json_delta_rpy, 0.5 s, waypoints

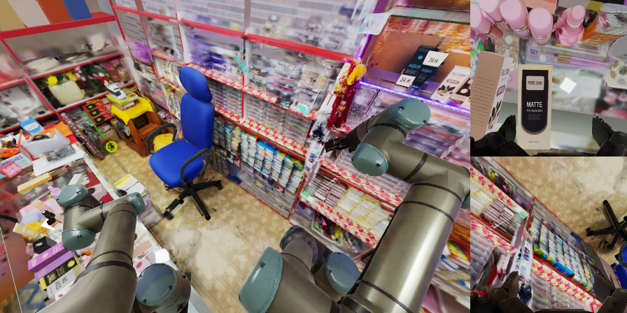R 372 -367 413, 49 -1 -87, 1 100 -1, 87. L 215 561 98, 1 0 -100, 59 81 1, 88. Camera -128 65 925, 68 -4 -73, -5 -100 1

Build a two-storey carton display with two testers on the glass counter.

{"left": {"position": {"x": -16.1, "y": -22.8, "z": -50.8}, "rotation": {"roll": -0.3, "pitch": 0.6, "yaw": -0.6}, "grip": 0.91}}
